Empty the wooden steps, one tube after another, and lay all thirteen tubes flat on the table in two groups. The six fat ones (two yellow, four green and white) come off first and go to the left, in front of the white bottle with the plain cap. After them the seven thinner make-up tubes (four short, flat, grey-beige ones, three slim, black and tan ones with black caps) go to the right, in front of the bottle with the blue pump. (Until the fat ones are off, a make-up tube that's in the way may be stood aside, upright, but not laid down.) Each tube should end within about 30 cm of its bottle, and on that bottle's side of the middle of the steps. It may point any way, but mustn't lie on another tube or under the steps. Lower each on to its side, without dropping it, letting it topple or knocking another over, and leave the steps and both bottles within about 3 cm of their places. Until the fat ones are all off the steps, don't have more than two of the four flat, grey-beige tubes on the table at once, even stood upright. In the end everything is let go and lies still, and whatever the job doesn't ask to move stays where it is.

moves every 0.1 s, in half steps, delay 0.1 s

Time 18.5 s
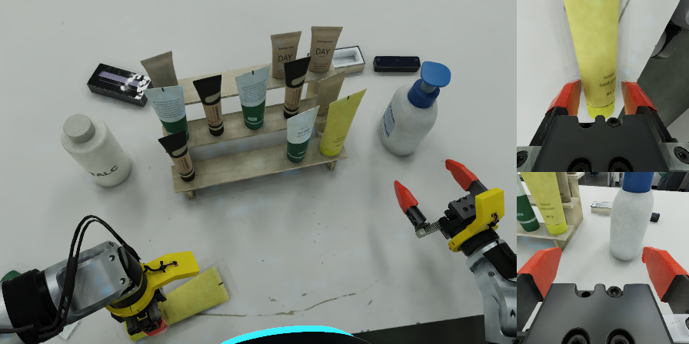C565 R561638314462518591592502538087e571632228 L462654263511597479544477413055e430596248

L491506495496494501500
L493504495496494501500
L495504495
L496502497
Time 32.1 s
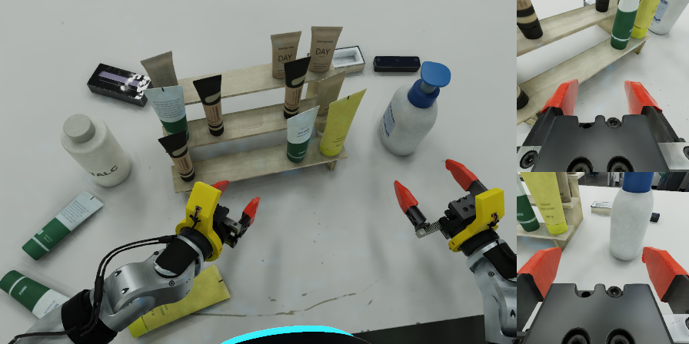C565 R561638314462518591592502538087e571632228 L497640308543536583590492457050e441627247

L591480524549454497500
L574486531553452500500
L548494542544462501500
L527506547536470501500
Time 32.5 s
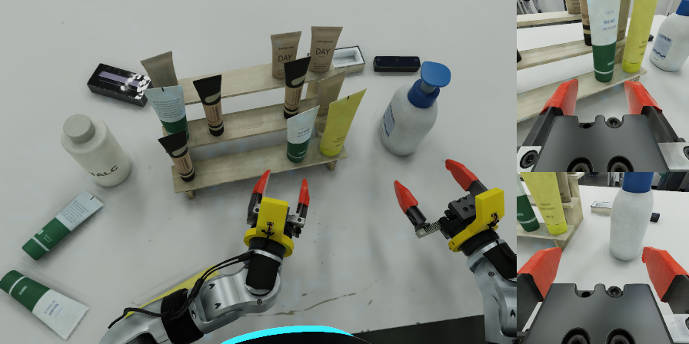C565 R561638314462518591592502538087e571632228 L512638314519511598598499481050e460638252

L511502532522484501500
L515492510512496498500
L512488498506504499500
L515486494505506497500
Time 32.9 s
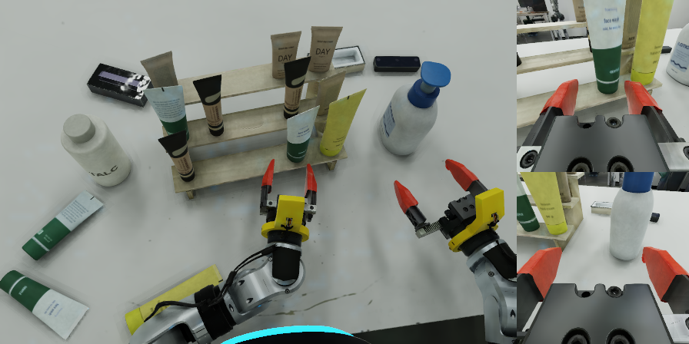C565 R561638314462518591592502538087e571632228 L511640318510504599599503490050e467639252

L515486494505504497500
L515486494505504497500
L513486494505504497500
L509492495
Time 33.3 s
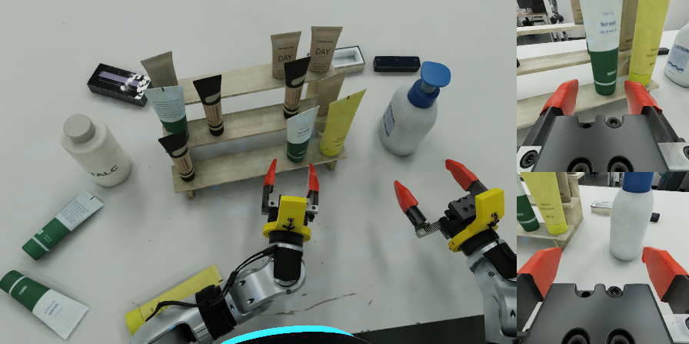C565 R561638314462518591592502538087e571632228 L512639318511503599599502489050e467639253

L507494497
hold
hold
hold
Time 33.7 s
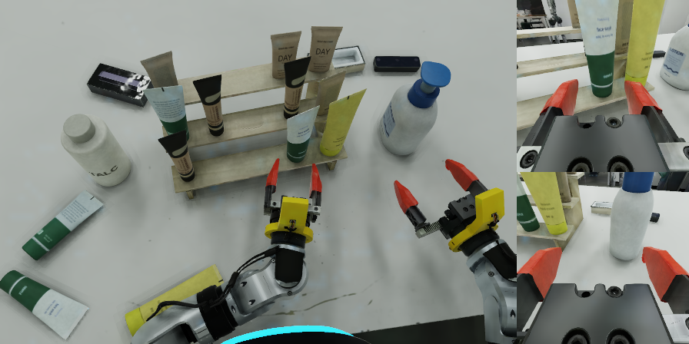C565 R561638314462518591592502538087e571632228 L513638318512502599599501488050e468639253

hold
L501500518
L504502539
L502504553
L498508554
L495508544
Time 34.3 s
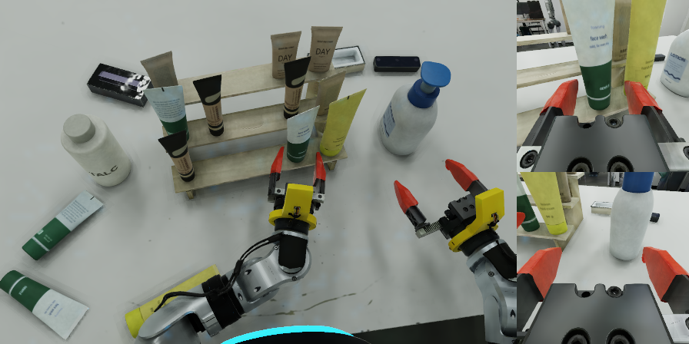C565 R561638314462518591592502538087e571632228 L515638325513500599599502487050e470637256

L495508536
L493506521498498500476
L494504511498498498477
L495504505498498498487
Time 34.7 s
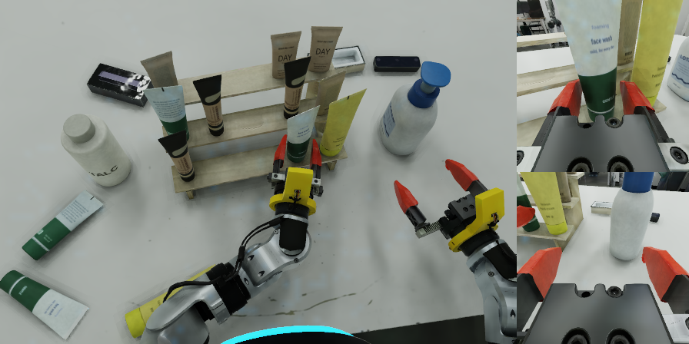C565 R561638314462518591592502538087e571632228 L515638328513501599599503487034e472636258

L495504503498498498493
L495504503496498499493
L495502503496498499493
L495496503
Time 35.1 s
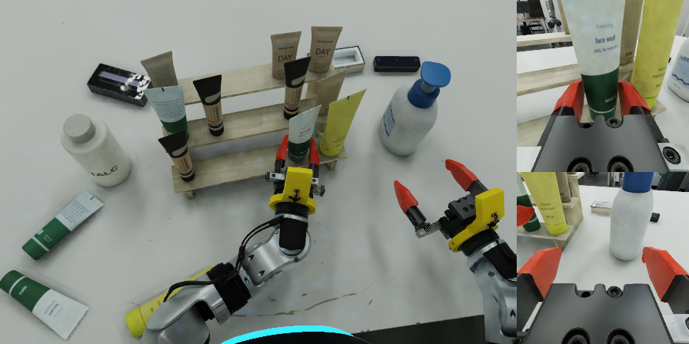C565 R561638314462518591592502538087e571632228 L515638329512501599599502488034e472635258

L498488502
L496478497
L497468495
L499474496
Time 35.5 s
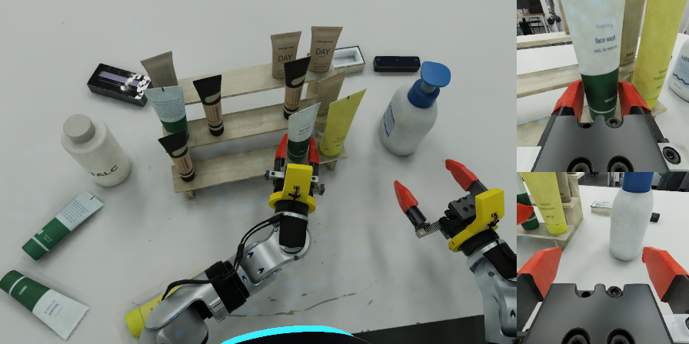C565 R561638314462518591592502538087e571632228 L514636328512503599599502488034e472635258

L500484498
L498492500
L498492502
L498492502
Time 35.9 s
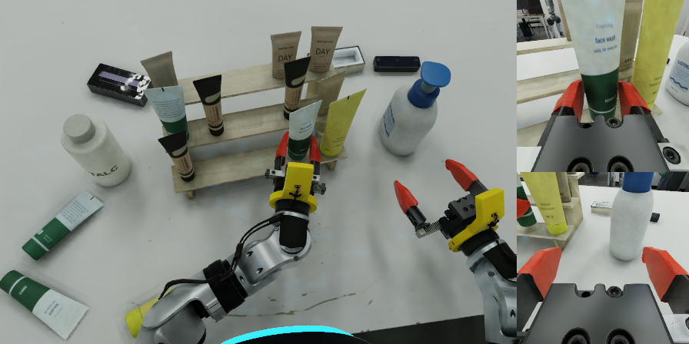C565 R561638314462518591592502538087e571632228 L515635328512503599599502487034e471635259

L498494502
L500494500
L500496500
hold
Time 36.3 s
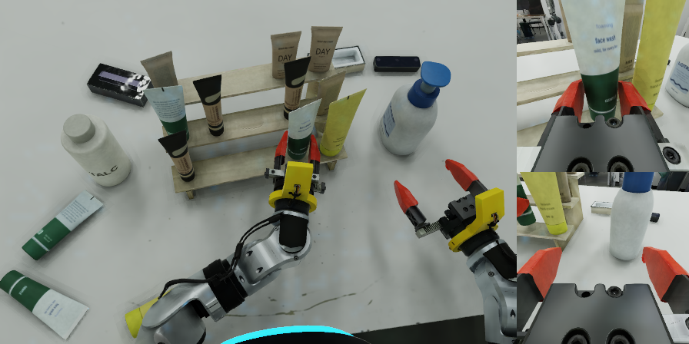C565 R561638314462518591592502538087e571632228 L515634328512503599599502488034e471635259

hold
hold
L495500479495508507490
L490502456490514513490
L479506440478528527490
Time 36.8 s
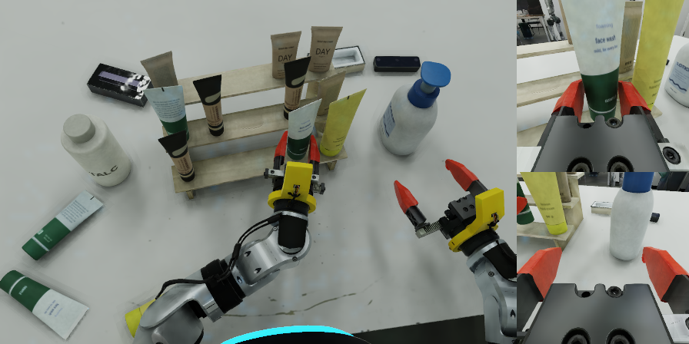C565 R561638314462518591592502538087e571632228 L512634326514504599599505486034e466634259

L477512436468540538490
L457514437461546547490
L447514439459546546490
L428516439455544546490
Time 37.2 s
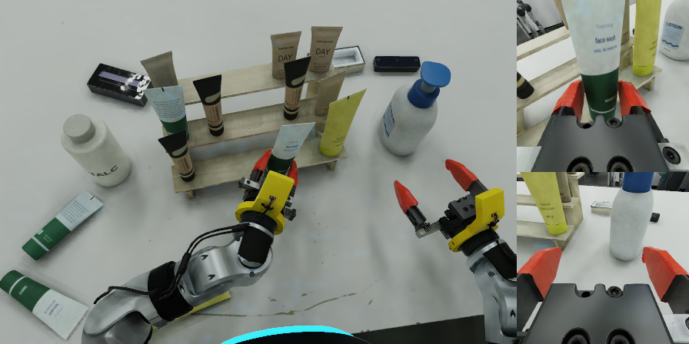C565 R561638314462518591592502538087e571632228 L504635316532530590589524460034e450627257

L415520436451542543490
L400520436447536541490
L392520437448530539490
L387520442446520534490
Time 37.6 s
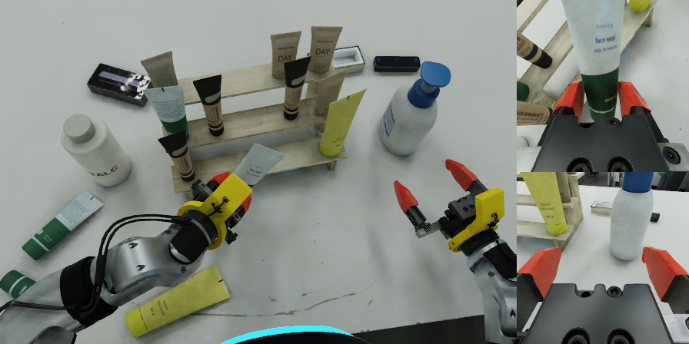C565 R561638314462518591592502538087e571632228 L487638306538563568569530434034e435612253

L383522446445510532490
L378520453443498528490
L367524458445488530490
L362526461443480530490
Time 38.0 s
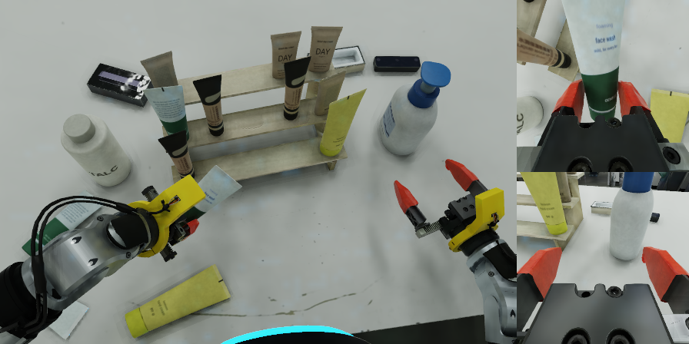C565 R561638314462518591592502538087e571632228 L468640296527587542560518422034e430599248

L362528463443474530490
L369532468445470526490
L377534471449468527490
L396544480456470524490
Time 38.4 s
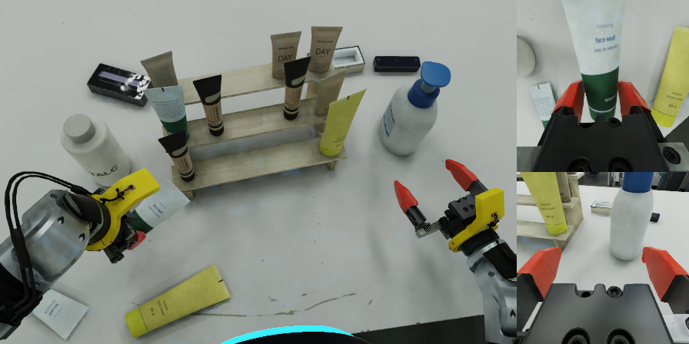C565 R561638314462518591592502538087e571632228 L448643291510598515567504426034e430594248

L416552491464476521490
L445552504478482513490
L462546512489488508490
L476534509495490505490
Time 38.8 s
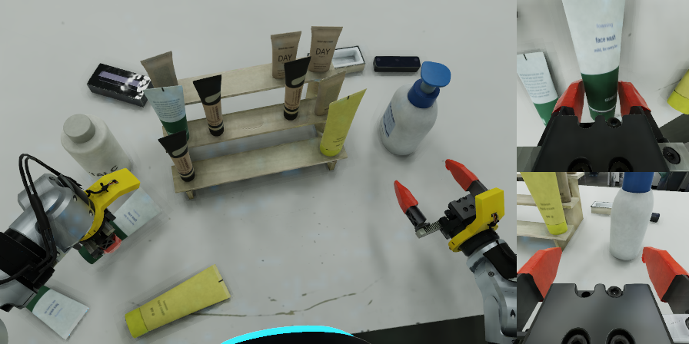C565 R561638314462518591592502538087e571632228 L440652291501600499572499431034e432596252

L481526503499492504490
L482514499502492502490
L486510502502494500490
L489502504502494500523
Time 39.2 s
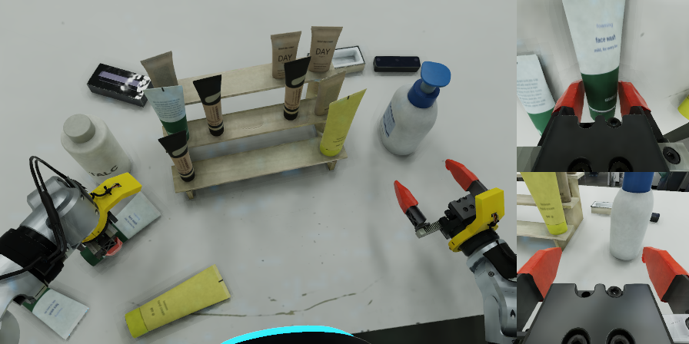C565 R561638314462518591592502538087e571632228 L439656291500600498572499431034e433598254

L490500502500492500523
L490500500500494500516
L490500500500494500500
L490500500502494502500
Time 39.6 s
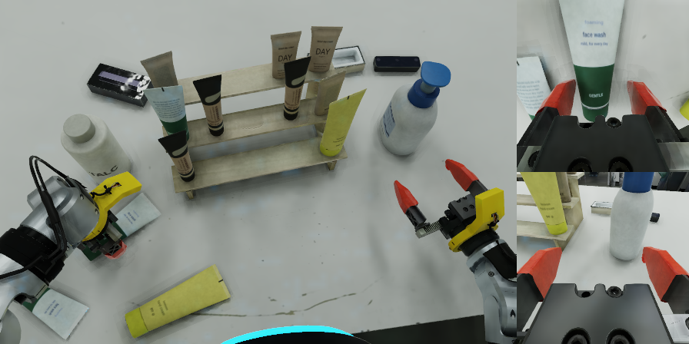C565 R561638314462518591592502538087e571632228 L439656291500600498572499431056e433598254

L488500500500492502500
L490500498
L492500497
hold
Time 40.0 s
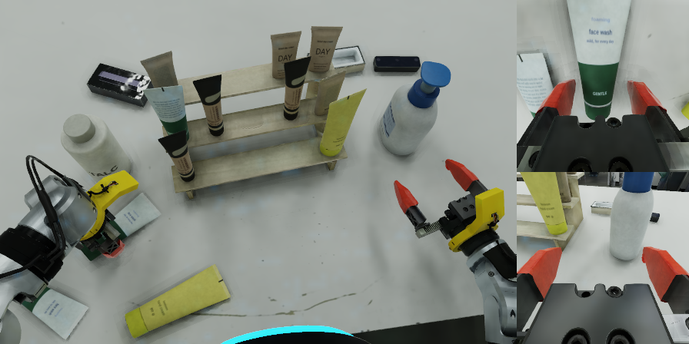C565 R561638314462518591592502538087e571632228 L438656292499600499574499433056e433598254

hold
hold
hold
L500480500
L500460500
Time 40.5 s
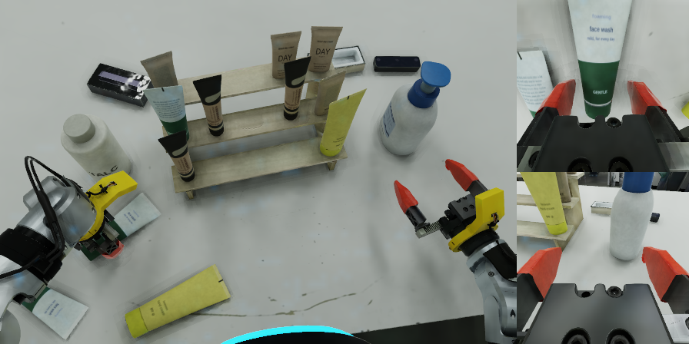C565 R561638314462518591592502538087e571632228 L438655291500600498575499434056e432597253

L512444504512500486500
L524442504520500473500
L567446514531500454500
L603454526536502447500
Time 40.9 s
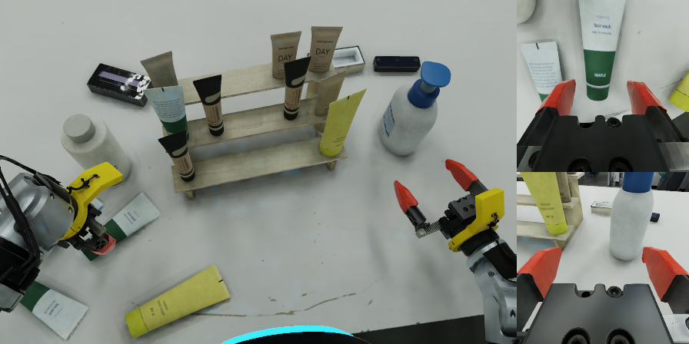C565 R561638314462518591592502538087e571632228 L440646292512599508576496435056e430595249

L627462531538502447500
L632458534538500451500
L635458533535500455500
L633460530531498458500
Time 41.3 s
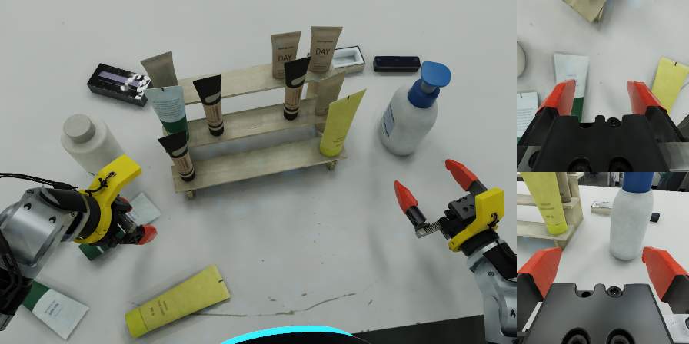C565 R561638314462518591592502538087e571632228 L461642296538588527575488434056e430599247

L631460530530496464500
L625460531529492466500e521554534
L623462529531488470500e529560539
L619462530530486474500
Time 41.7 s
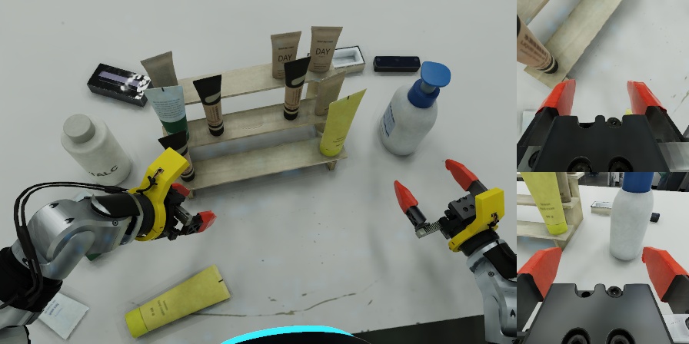C565 R561638314462518591592502538087e571632228 L483638301552574543574485435056e433607252

L614456534534480479500
L612462533531476482500
L612466533533470485500
L608468537534466489500
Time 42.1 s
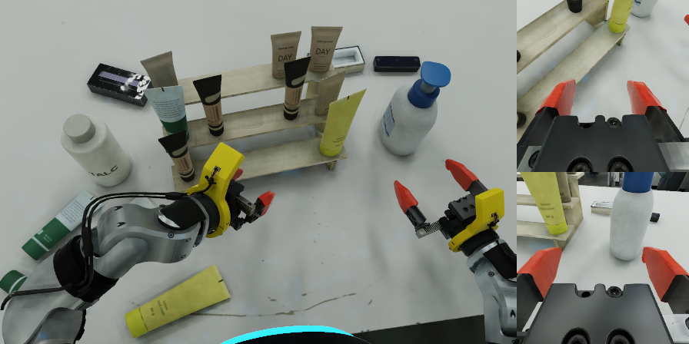C565 R561638314462518591592502538087e571632228 L503631308553557563581489442056e444616260

L603470538538460492500
L595470543539454496500e629542532
L578482544543446498500e629538514
L564486544547442499500
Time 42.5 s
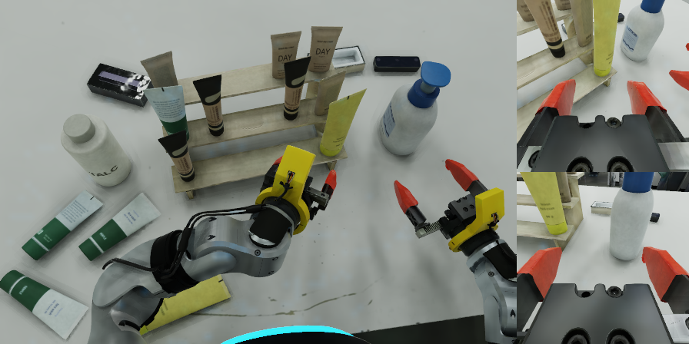C565 R561638314462518591592502538087e571632228 L523627314537539584592495461056e463623266

L536510544542448500500
L525524538536460501500
L509518524522478501500
L511502506512494500500
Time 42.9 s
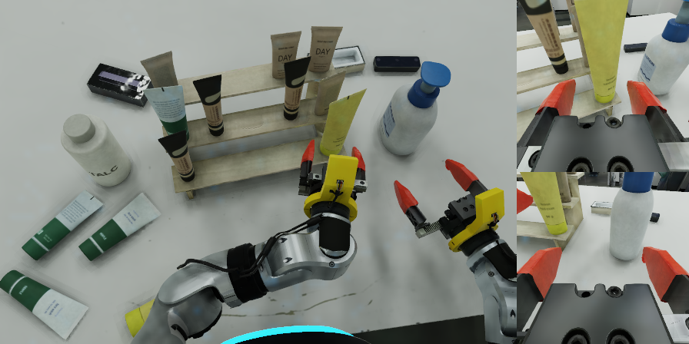C565 R561638314462518591592502538087e571632228 L527631322511522597599501488056e477627265

L509494497506502499500
L511494494
L513494492
L513494492
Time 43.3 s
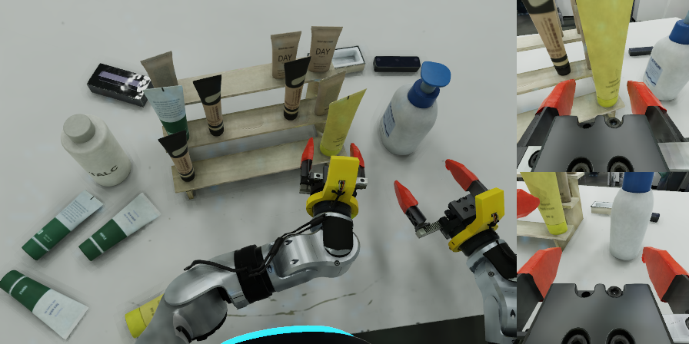C565 R561638314462518591592502538087e571632228 L526631322510520597599502489056e479627265

L511494494
L507496495
L505496497
L502498498
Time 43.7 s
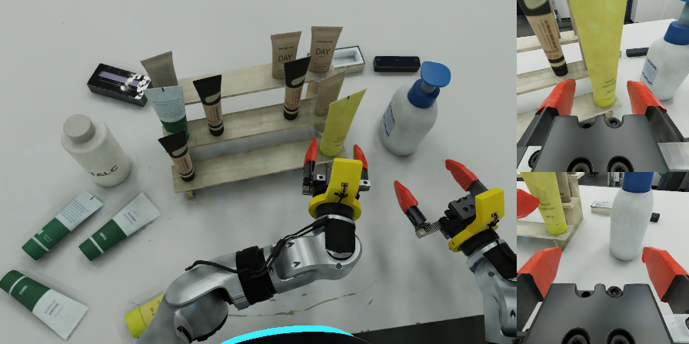C565 R561638314462518591592502538087e571632228 L528630322512519598599502488056e479627265

hold
hold
L505504519
L509510536
L507512550
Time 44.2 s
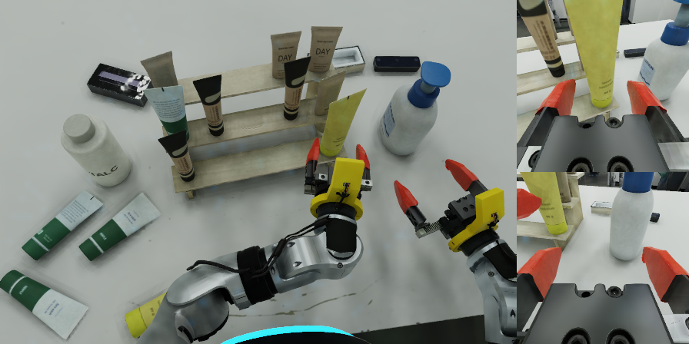C565 R561638314462518591592502538087e571632228 L529631324513519597599502486056e480626265

L498512554
L497508546
L499506536
L497502522500496500477
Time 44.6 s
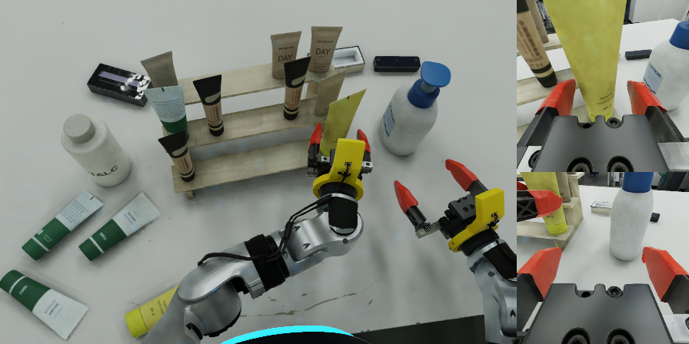C565 R561638314462518591592502538087e571632228 L530633331512519597599502487056e484624266

L496500512500498500477
L497498506500498500486
L497498504500500500494
L495498503500498500494
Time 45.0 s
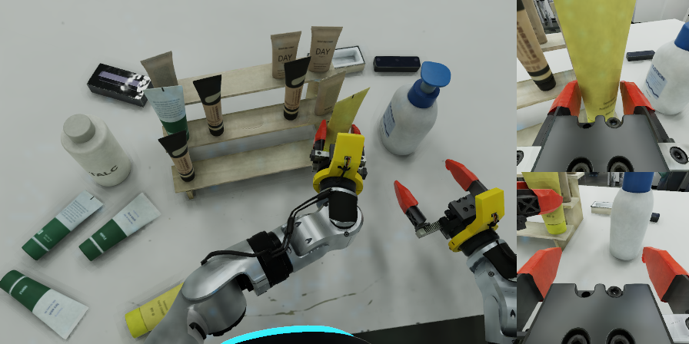C565 R561638314462518591592502538087e571632228 L530633332512519597599501488040e485623266

L495498503500498500494
L497490504500498500504
L498482502
L498474498
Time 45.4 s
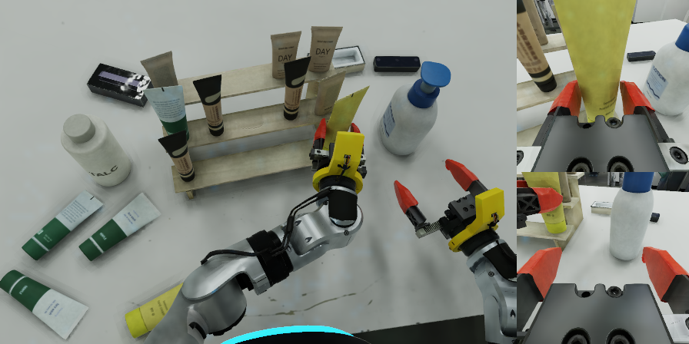C565 R561638314462518591592502538087e571632228 L529632333511519598599502488040e485623266

L499470494
L501478494
L503490496
hold
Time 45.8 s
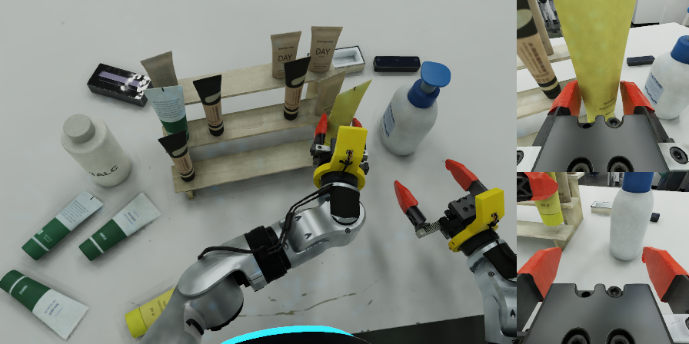C565 R561638314462518591592502538087e571632228 L529628332511519598599502488040e484622267

hold
hold
L498494486494514511500
L496490471490528525500
L497492463486542540500
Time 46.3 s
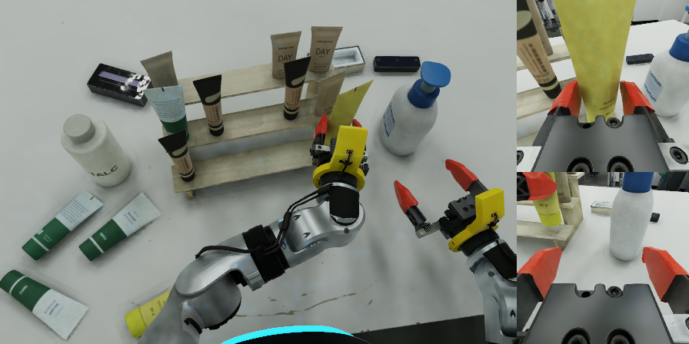C565 R561638314462518591592502538087e571632228 L528627331515522596598508483040e481620269

L502500462481548546500
L495508467478552549500
L489514468476552549500
L477518468476550549500
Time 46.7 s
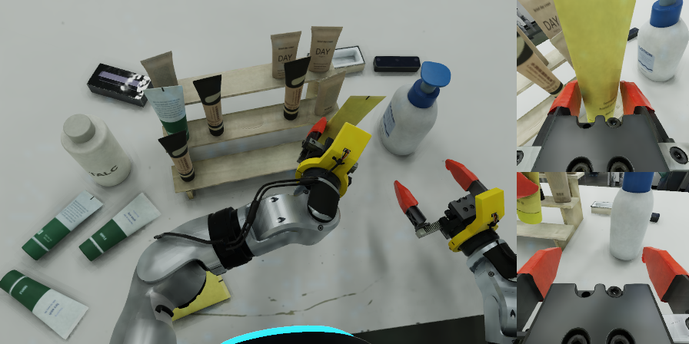C565 R561638314462518591592502538087e571632228 L527626326534538586583531454040e471613273

L471524465476550549500
L459530463476550551500
L449530462474548551500
L437532460472544550500
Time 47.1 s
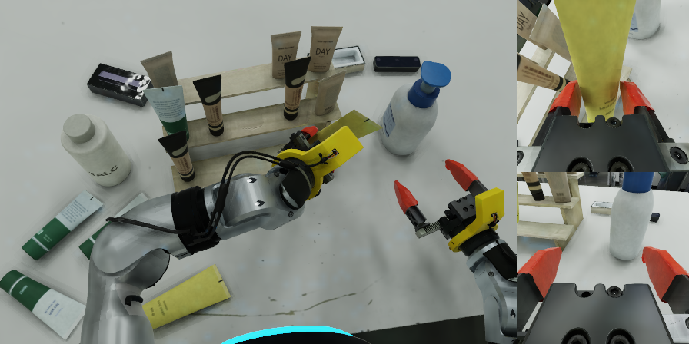C565 R561638314462518591592502538087e571632228 L520630319543561566553543426040e463602274

L429532461474540549500
L417534461472534548500
L411534458470532548500
L397534456466528549500
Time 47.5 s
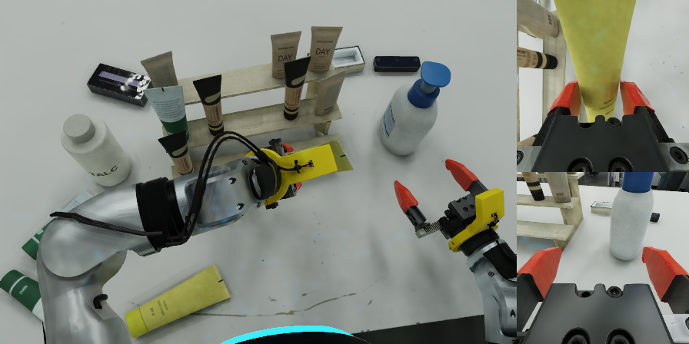C565 R561638314462518591592502538087e571632228 L508634311535582544521539410040e456591272

L392534453462528551500
L386536452460524551500
L386538454460522553500
L397540458460518551500
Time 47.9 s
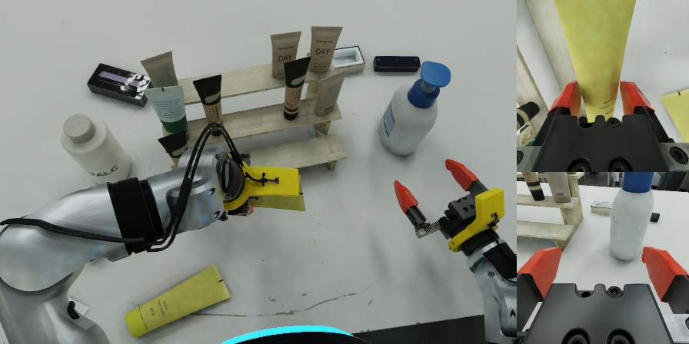C565 R561638314462518591592502538087e571632228 L490640302514597518494519402040e453584269

L404540465462516551500
L424544480467514546500
L441550489469514542500
L464548501482508528500
